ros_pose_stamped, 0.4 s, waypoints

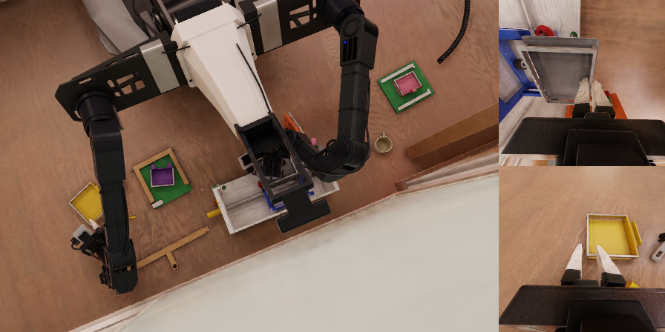R 97 -582 41, -81 -31 -50, -36 93 0, 22. L 137 51 99, 0 0 -100, -100 3 0, 4. Camera 328 -115 1494, -13 6 -99, 42 91 0
right_pose: {position: {x: 0.0970, y: -0.5817, z: 0.0410}, orientation: {x: 0.160, y: -0.851, z: 0.092, w: 0.491}}
right_gripper: {position: 0.0219}
left_pose: {position: {x: 0.1370, y: 0.0513, z: 0.0987}, orientation: {x: -0.697, y: 0.717, z: -0.001, w: 0.002}}
left_gripper: {position: 0.0038}

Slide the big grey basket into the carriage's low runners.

right_pose: {position: {x: 0.0969, y: -0.5818, z: 0.0411}, orientation: {x: 0.160, y: -0.851, z: 0.092, w: 0.491}}
left_pose: {position: {x: 0.1397, y: 0.0524, z: 0.0904}, orientation: {x: -0.691, y: 0.723, z: 0.003, w: -0.003}}
left_gripper: {position: 0.0000}
